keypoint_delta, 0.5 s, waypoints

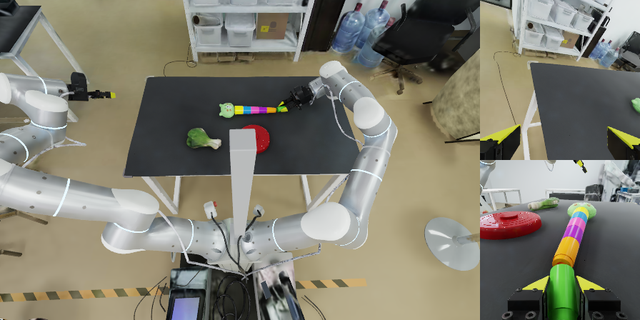R 252 1006 905, -86 44 -28, -31 0 95, 25. L -618 806 793, 48 66 57, 88 -37 -31, 85. Camera 1023, 1 87 49, 100 -1 0

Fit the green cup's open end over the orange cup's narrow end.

R486501493493500523509500475 L500500500500500500500500500
